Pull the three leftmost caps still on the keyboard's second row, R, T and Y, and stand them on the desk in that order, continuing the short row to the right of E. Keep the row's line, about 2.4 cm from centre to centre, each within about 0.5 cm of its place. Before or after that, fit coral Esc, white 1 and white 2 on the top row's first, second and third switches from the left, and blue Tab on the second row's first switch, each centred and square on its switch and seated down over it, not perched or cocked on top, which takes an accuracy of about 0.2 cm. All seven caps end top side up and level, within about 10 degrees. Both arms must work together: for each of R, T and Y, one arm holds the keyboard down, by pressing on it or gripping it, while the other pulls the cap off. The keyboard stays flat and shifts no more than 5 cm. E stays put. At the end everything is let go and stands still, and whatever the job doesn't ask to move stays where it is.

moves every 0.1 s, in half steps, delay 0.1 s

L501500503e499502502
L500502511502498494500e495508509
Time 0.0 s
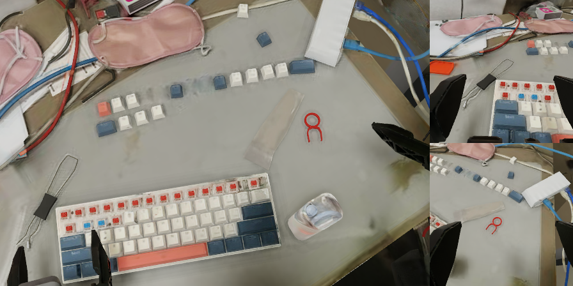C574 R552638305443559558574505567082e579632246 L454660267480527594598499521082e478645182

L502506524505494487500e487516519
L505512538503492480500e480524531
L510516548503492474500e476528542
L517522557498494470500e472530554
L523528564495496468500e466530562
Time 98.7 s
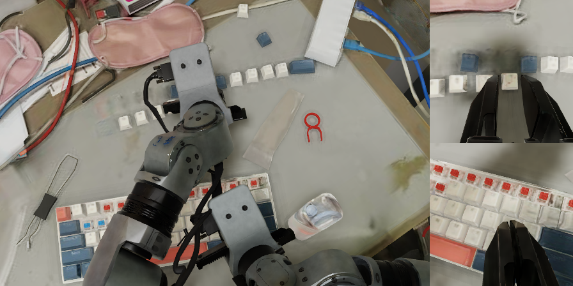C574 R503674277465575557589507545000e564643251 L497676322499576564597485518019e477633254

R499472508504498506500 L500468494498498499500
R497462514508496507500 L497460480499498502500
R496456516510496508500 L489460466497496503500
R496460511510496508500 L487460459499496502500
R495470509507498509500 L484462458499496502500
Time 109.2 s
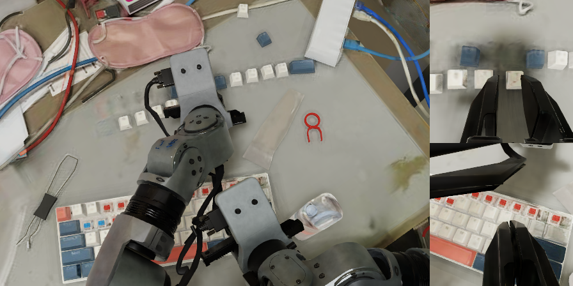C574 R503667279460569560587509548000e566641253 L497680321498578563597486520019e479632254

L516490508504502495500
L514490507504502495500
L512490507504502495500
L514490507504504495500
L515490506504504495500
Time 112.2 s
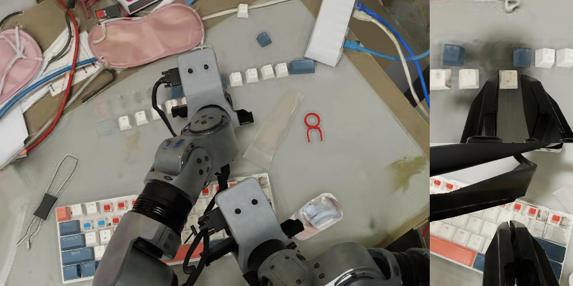C574 R503667279460569560587509548000e566641253 L500681322503577564597482517019e480631254

L501502498
L501504498
L501504498499500502487
L501504498500500500487
L501504498500500500493
L501502498500500500494
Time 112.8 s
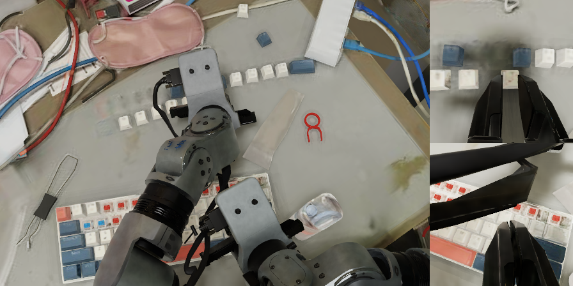C574 R503667279460569560587509548000e566641253 L500681322502577564597483517013e480631254

L499504497499500502494
hold
hold
L494500498
L490496498
L486496497
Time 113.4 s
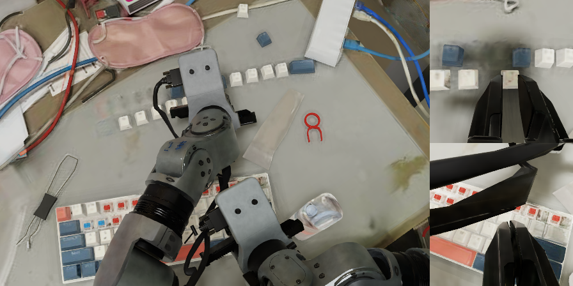C574 R503667279460569560587509548000e566641253 L500681322502577564597484517013e480632254

L483496500
L487498501
L489500500
L498502499
L500504500
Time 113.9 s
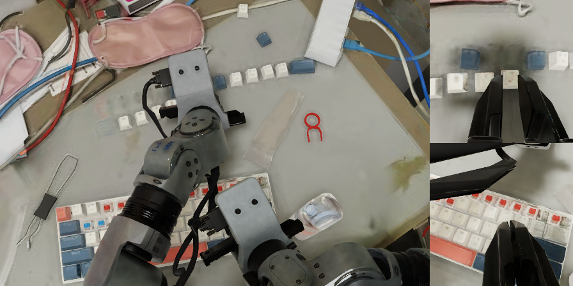C574 R503667279460569560587509548000e566641253 L496681322501576565597485517013e478633254

L498504499
L498504499
hold
hold
hold
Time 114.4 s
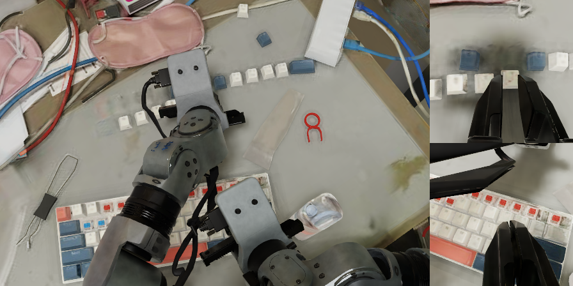C574 R503667279460569560587509548000e566641253 L496681322501576565597484517013e477633254

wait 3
L499500497
hold
L501498498498500499514
L501500498499502497507
L498498499
L502496501
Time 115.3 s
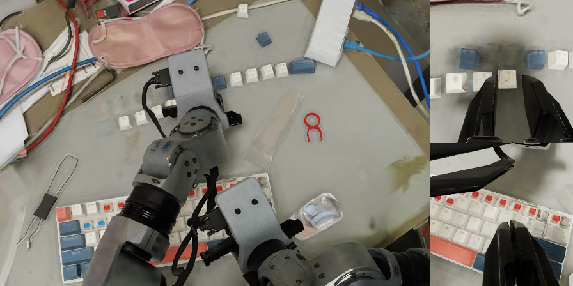C574 R503667279460569560587509548000e566641253 L496681322502577564597484516020e477633254

L500494500
L499492502
L502488501
L499486504
L502480505
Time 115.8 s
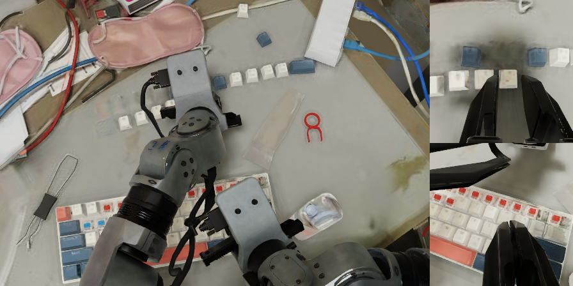C574 R503667279460569560587509548000e566641253 L496681321502578563598484516020e476633253

L502474507
L504468508
L504464508
L502460505504498500500
L501456503504496501500
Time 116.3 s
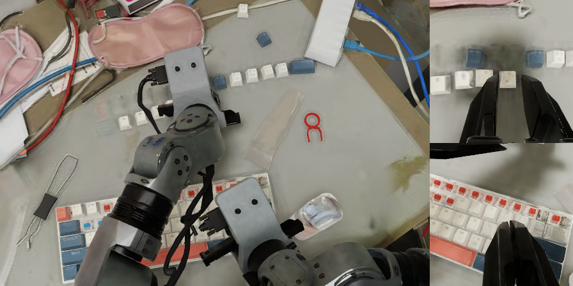C574 R503667279460569560587509548000e566641253 L495677321501578563598485517020e475634253

L499448491503494503500
L493446478503494503500
L493446468503496503500
L490450464505496504500
L493460472506496502500
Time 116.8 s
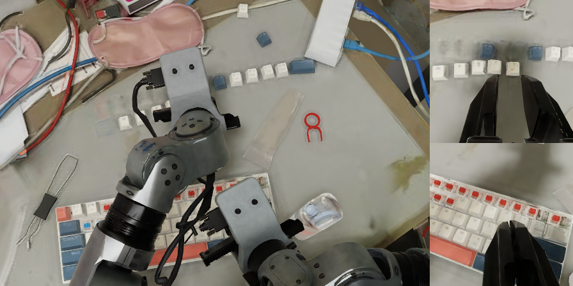C574 R503667279460569560587509548000e566641253 L493669314494579561597491521020e472637251

L497468480506496500500
L496476492
L498484499
L498488506
L500490506
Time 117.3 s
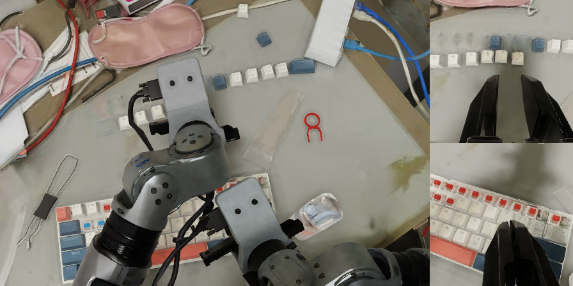C574 R503667279460569560587509548000e566641253 L493666311493578562597492522020e471639249

L500490506
L500490504
L500492504
L500492504
L499496502
hold
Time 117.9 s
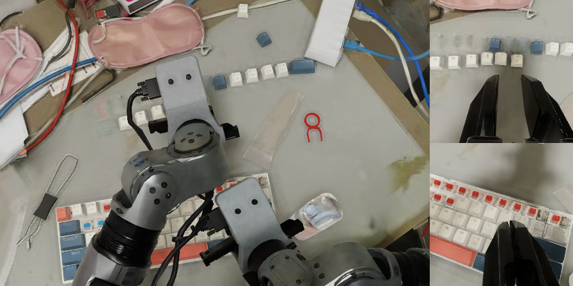C574 R503667279460569560587509548000e566641253 L493665312493577563597490522020e471639249

hold
hold
hold
R500500500500500500524 L486496493501502503500
R500500500500500500524 L471492485502502505500
R496494505500500500517 L449488477504504508500
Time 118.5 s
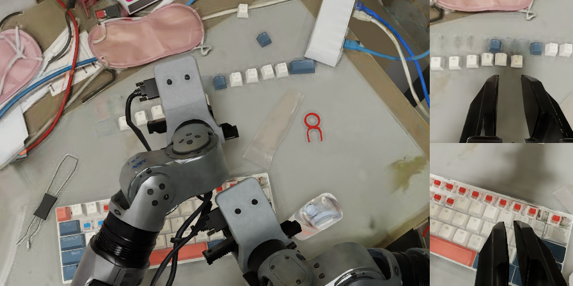C574 R503667279460569560587509548021e566641253 L490665311492576564597491522020e469640248

R494488511 L436486472505504508500
R495490509 L456486480504504506500
R499494515497504497500 L453486483505504504500
R498492523495506496500 L445490482505504504500
R499490527493508495500 L429492478506504507500
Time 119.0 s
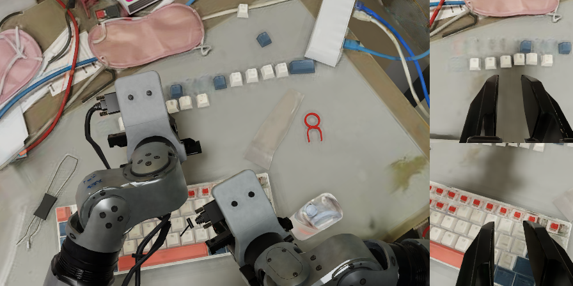C574 R502664283461570560588509547024e564640258 L475663305488574566598497521020e460642242

R498492546491510495500 L435492480507506505500
R495494566489512494500 L432492483506504507500
R497500554491510495500 L455494490505502504500
R498506557489512494500 L473496492504502501500
R497510567489512494500 L481498495504502501500
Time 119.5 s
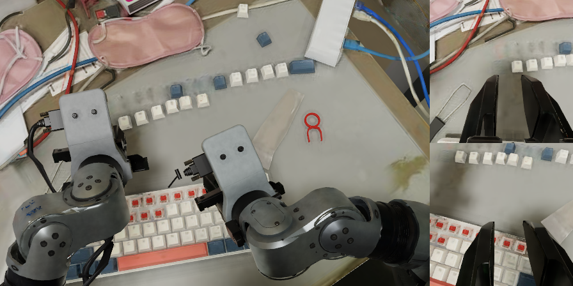C574 R501663293468574559591507541024e559637265 L465662303488571569598499519020e452641237

R493508583491514495500 L472500494502502505500
R497518584489516494500 L480500497
R496524580489514494500 L488500498
R497524573489514494500 L494500500
R500518553493510495500e467498509 L492500499
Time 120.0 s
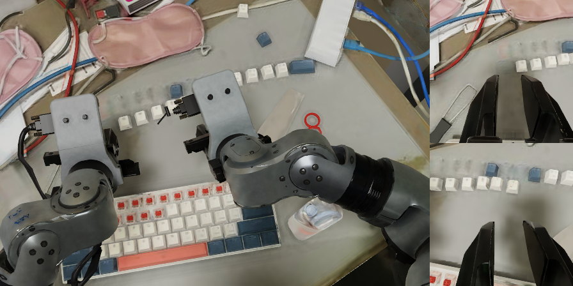C574 R499666309476580556595506532024e553633271 L463661302488570570599500517020e450641235

R502520541495508496500e469506503 L492502499
R501518537497508497500 L492502499
R504516540498510495500 L494502500
R498512533499508497500
R499510527499506497500
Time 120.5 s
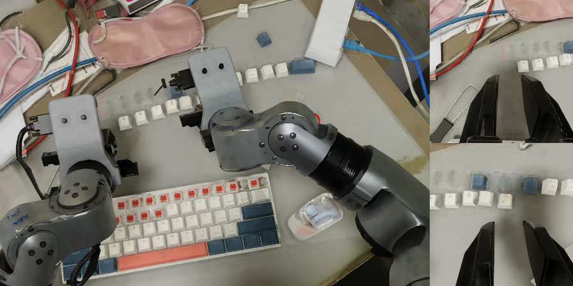C574 R499672316482583553596504526024e547633273 L462661302488570570599500517020e450641235

R500504517
R499502515
R497502514500504500500e484504498
R496504516500506500500e480504497
R498504516498506499500
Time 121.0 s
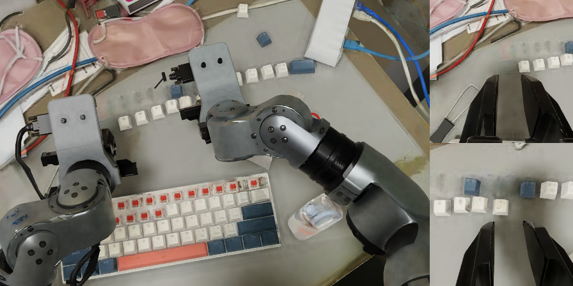C574 R498674317483584552597504525024e545633273 L462662302487570570598500517020e450641235

R505504517499506497500
R498500512
R497494509
R495492507
R495490507
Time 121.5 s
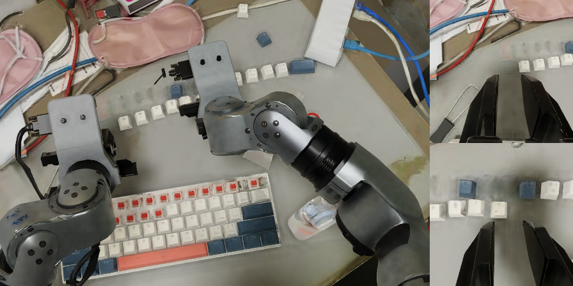C574 R499676318486585551597503522024e543633273 L462662302487570570598500517020e450641235

R495490507
R495490507
R496494505
R499496504
R499498504
